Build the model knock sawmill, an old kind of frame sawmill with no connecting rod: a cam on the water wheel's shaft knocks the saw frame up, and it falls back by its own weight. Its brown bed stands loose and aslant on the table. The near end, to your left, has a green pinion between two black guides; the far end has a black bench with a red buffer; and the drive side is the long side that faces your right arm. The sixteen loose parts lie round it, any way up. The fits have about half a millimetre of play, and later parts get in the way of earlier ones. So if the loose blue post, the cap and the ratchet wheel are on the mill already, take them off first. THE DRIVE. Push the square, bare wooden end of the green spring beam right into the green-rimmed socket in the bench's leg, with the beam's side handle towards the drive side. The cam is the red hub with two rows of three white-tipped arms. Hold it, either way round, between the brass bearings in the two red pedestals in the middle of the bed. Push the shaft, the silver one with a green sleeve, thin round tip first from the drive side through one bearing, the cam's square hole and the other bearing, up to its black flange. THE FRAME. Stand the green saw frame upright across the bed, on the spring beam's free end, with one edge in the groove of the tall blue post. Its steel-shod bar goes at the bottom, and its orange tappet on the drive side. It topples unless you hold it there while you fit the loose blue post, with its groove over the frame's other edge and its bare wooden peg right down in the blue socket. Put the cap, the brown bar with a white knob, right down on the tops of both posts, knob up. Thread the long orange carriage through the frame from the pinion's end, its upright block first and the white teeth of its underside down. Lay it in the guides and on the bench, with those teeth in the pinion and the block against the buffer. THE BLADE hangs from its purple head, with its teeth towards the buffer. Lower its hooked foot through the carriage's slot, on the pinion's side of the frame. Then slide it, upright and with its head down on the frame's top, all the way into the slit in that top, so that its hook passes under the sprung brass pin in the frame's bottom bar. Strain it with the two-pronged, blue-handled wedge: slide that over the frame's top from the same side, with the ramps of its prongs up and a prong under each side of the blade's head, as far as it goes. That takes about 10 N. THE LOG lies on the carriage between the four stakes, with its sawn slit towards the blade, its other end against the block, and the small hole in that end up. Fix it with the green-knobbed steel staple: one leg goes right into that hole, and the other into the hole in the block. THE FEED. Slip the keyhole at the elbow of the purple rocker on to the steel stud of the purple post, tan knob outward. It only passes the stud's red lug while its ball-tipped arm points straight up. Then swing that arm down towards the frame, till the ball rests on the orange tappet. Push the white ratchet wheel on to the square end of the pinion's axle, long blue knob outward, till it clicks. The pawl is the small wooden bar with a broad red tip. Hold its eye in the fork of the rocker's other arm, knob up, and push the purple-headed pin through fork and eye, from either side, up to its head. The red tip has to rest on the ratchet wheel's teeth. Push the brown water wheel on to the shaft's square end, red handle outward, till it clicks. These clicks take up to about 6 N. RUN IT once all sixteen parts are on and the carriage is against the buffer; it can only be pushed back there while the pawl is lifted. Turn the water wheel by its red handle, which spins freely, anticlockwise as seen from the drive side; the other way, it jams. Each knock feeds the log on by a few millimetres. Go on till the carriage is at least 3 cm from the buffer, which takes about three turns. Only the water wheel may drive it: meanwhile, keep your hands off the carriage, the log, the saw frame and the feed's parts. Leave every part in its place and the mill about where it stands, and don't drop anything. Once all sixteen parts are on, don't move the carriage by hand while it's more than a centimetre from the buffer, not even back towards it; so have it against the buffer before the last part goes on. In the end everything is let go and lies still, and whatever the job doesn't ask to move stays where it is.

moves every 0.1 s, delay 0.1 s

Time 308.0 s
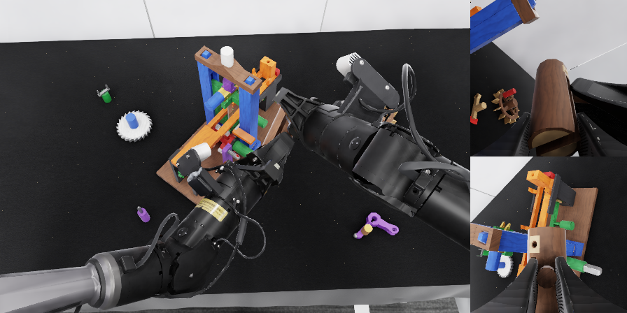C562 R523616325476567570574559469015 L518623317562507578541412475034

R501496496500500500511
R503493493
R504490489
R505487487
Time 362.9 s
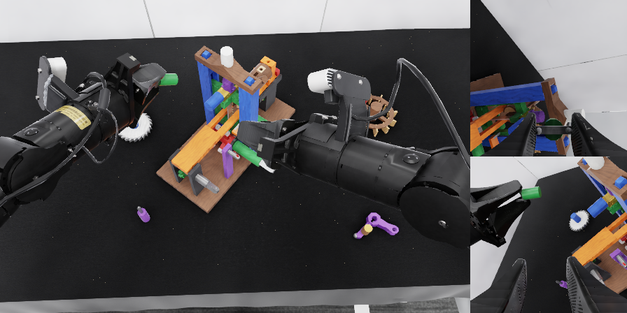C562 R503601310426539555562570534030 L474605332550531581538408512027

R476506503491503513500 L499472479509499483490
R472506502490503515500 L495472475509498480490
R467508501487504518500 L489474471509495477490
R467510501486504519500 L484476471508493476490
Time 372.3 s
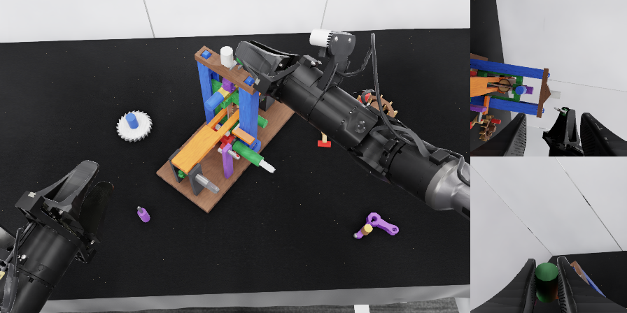C562 R506601343428498570557557559015 L459610299537507593493401511041

R515497514517498481490 L510488499506504502500
R514501516516497480490 L510488499505504502500
R512510520513497479490 L510488499505504502500
R510514523511496479490 L511489499505505502500
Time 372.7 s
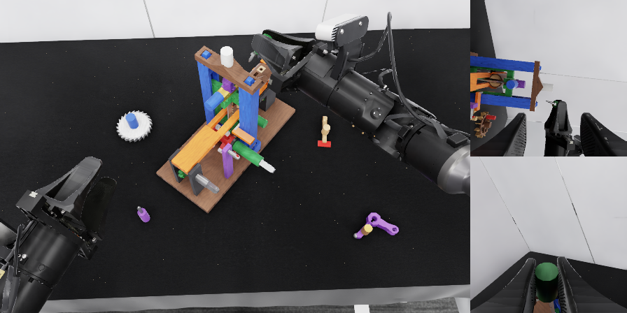C562 R511602348427502568565533569015 L461606298540503592494400506041

R507519528508495480490 L510490499505505503500
R504522531506495481490 L510490499505504503500
R502519526504496486490 L509492499504503502500
R501521525502496488490 L508492499504503502500
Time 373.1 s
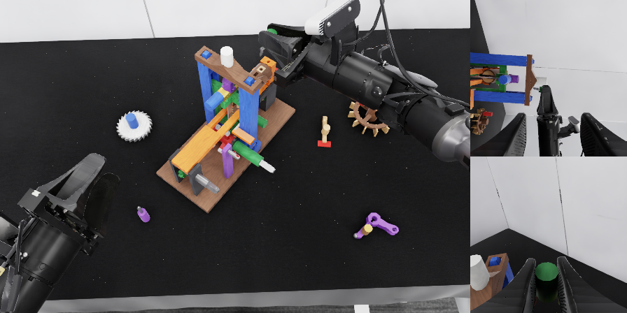C562 R512610358425514565566512574015 L462604298543500590496400502041

R500523527502496488490 L509492499504504502500
R501519523501497490490 L508493499504503502500
R501523520501497492490 L509492499504504503500
R501526519501497493490 L509491499505504503500
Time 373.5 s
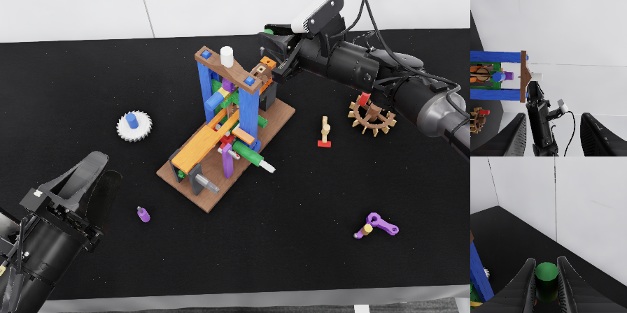C562 R511618365424522562564503577015 L464603298545498589498400499041

R501526514501498496490 L511489498506505504500
R501524508 L512488498506505504500
R501512503 L512487498507505505500
R501504501 L513487498508505506500
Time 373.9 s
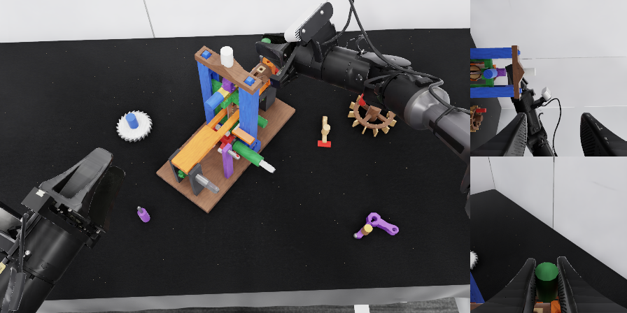C562 R511627368424525560562499579015 L466600298549495587501400494041

L514485497509506507500
R501499501 L515484496510507507500
L516482495512508509500
L517482494513509510500
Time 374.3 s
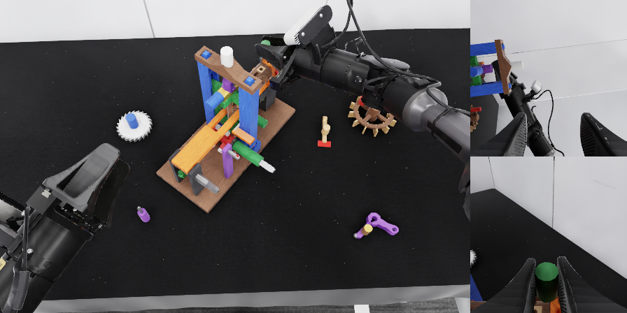C562 R511627368424525560562499579015 L469595297554490583508402483041

L518480492515509512500
L518480491516510513500
L518480490516509514500
L517481489516509514500
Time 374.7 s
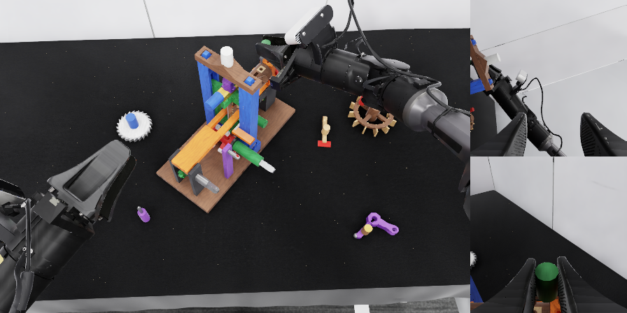C562 R511627368424524560562500578015 L474589295564485576518407467041

L517481487517510515500
L515480486518510515500
L515484486518509517500
L514487488517508518500
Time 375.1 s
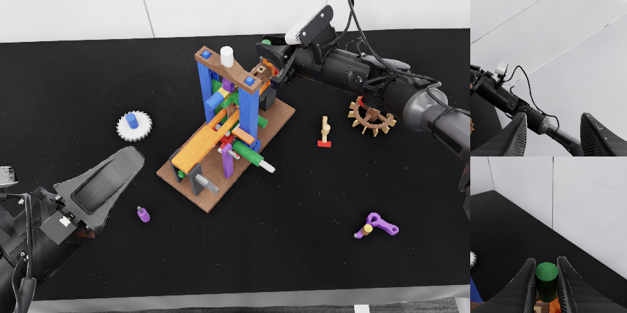C562 R511627368424524560562500578015 L478583290574483565528420447041

L510494493514506521500
L508501497512504523500
L504506500509502521500
L502509503506500518500
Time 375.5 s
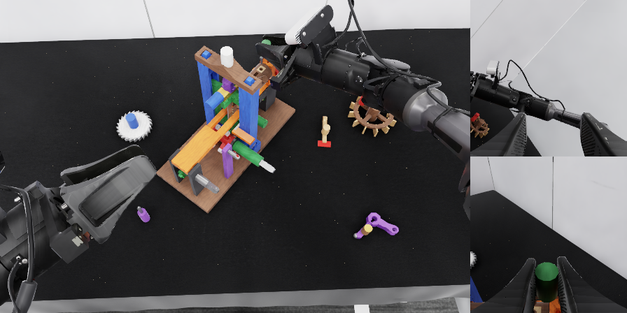C562 R511627368424524560562500578015 L480581289580491559542437435041

L500509505503499515500
L499508506501498513500
L496511508502497517500
L493514510502496521500
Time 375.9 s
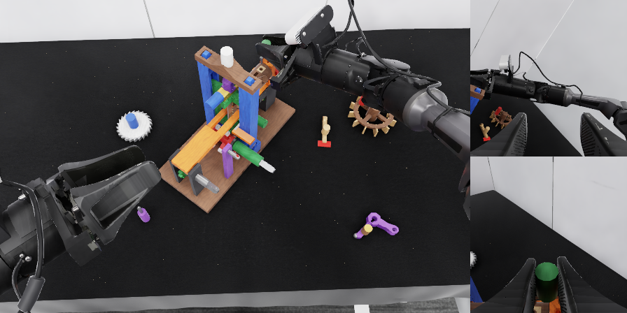C562 R511627368424524560562500578015 L480584290580503560552448432041

L488517513502495524500
L485520515500494524500
L482521516499494524500
L480522516497494523500
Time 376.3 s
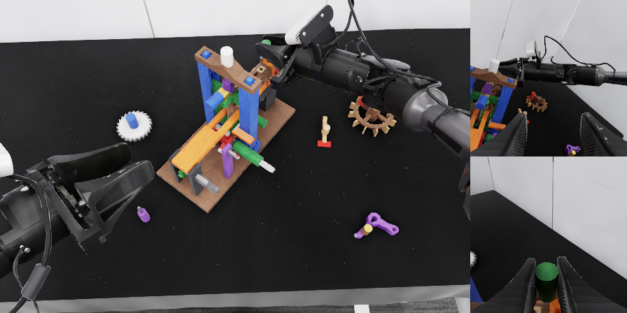C562 R511627368424524560562500578015 L475590294573523565568465435041

L477522517496493524500
L475522517495493524500
L473520517495492522500
L475517515495492519500
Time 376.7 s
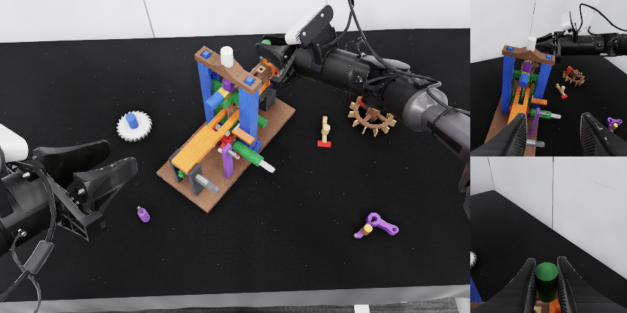C562 R511627368424524560562500578015 L466597298559543568580482442041

L480513512495494515500
L482511510496494512500
L485509509496495509500
L488507507496496507500
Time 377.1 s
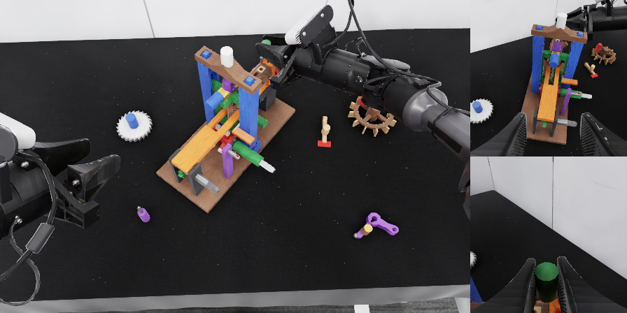C562 R511627368424524560562500578015 L460601301548555569585491448041

L489505507497496506500
L492503505498497504500
L492502505498497504500
L492503505497497504500
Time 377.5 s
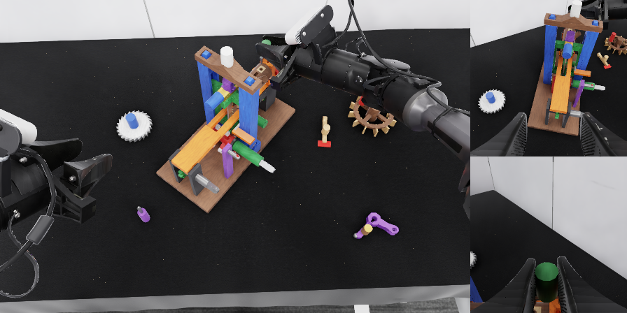C562 R511627368424524560562500578015 L458603302543559568586494450041

L491503505497497505500
L492503505498497504500
L495501504499498502500
L497500503
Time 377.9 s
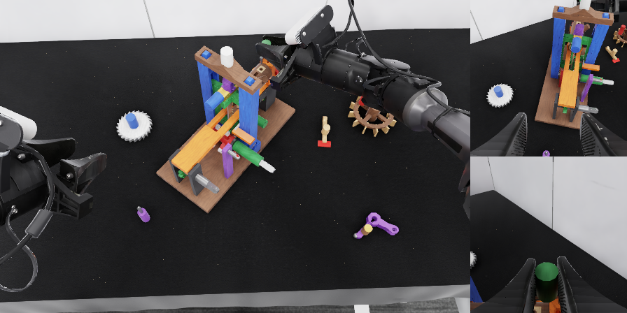C562 R511627368424524560562500578015 L456604303539562568588497452041

L498500502
L499500502
L499500502
hold
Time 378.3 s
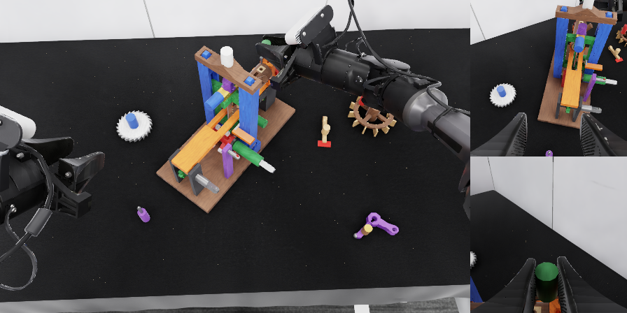C562 R511627368424524560562500578015 L455604303539562568588498452041

hold
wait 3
R500503500499499500490
R500506500498498500490
R500505500
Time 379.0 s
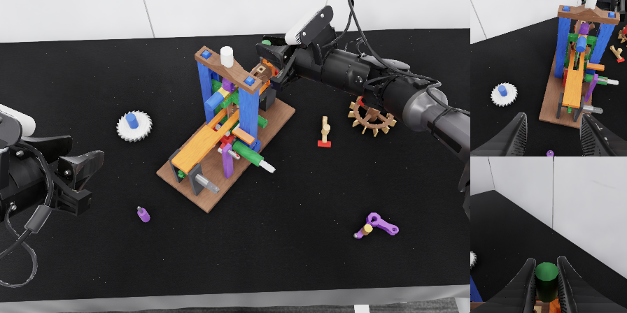C562 R511628368424525560562500579015 L455604303538562568588498453041

R500504500
R500502500499498500490
hold
hold
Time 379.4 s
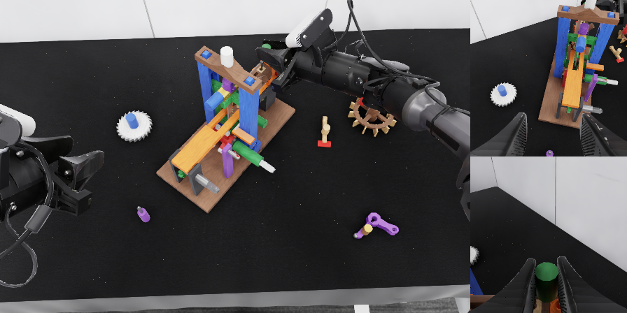C562 R512630368423526558560502580015 L455604303538562568588497453041

R499498501
R499496501
R499497500
hold
